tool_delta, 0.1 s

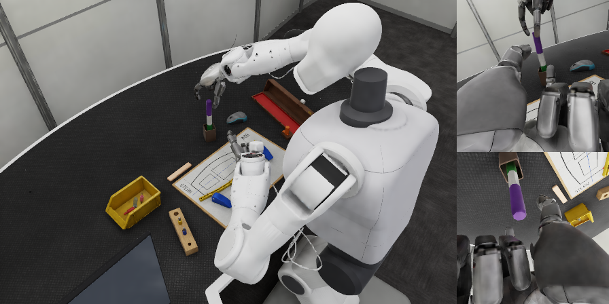R -78 905 1134, -8 100 -3, 79 5 -61, 67, tips -62 -57 198, -58 -137 199, -28 -79 95, -8 -80 88, 11 -87 81. L 19 931 968, -29 -35 89, 34 83 44, 39, tips -52 75 192, -51 124 192, -26 85 90, -5 87 85, 13 92 75. Camera 1111, 0 73 69, 100 0 0

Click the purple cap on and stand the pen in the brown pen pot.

R499503472500500500502t500500500i500500500m500500500 L500500500500500500503t500500500i500500500
